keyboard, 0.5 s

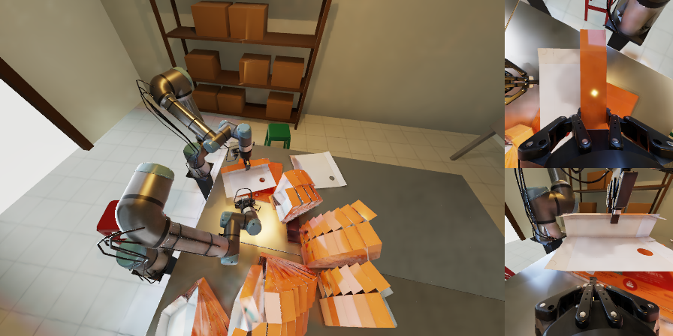R -56 965 492, -22 57 79, 96 0 27, 0. L -38 873 683, 1 100 0, -27 0 96, 51. Camera 1016, 0 79 61, 100 0 0

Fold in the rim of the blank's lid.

R> a2 r25 w7 x1 L> x40
